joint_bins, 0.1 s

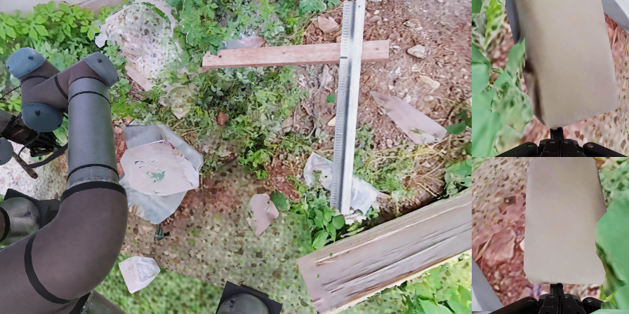R joints 136 -39 66 -98 -85 92, 368 220 91, -29 -18 -94, 67 66 -33, 0. L joints 97 -63 150 -158 -124 -115, 240 394 30, -20 -58 -79, -74 -44 51, 0. Camera 405 -364 955, 1 18 -98, 33 -93 -17

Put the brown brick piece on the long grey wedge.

128 128 128 128 128 128 0 128 127 128 129 128 128 1
